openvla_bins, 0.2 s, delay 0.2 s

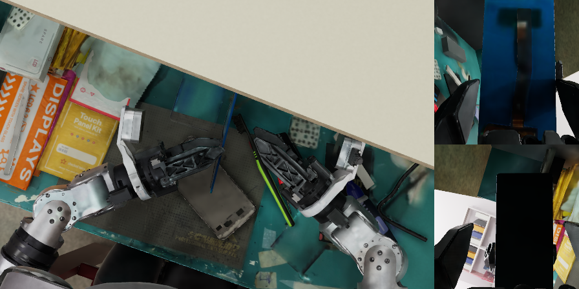R 56 -7 723, -72 -69 -8, 5 -17 98, 80. L -3 4 737, 94 -35 -4, 2 16 -99, 68. Camera 891, 0 -15 -99

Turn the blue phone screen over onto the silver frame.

128 128 128 128 128 128 255 128 127 128 128 128 128 172
